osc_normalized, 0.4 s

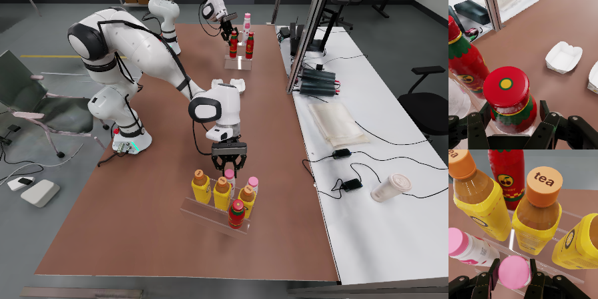R 542 -851 220, 5 -52 -85, -100 -10 0, 45. L 553 309 202, 45 -54 -71, -78 -63 -1, 65. Camera 534 -1246 930, -2 59 -80, 100 4 0

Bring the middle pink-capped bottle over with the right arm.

[-0.001, -0.002, 0.000, 0.000, 0.000, 0.000, 1.00, 0.004, 0.002, 0.004, 0.000, -0.005, -0.001, -0.92]
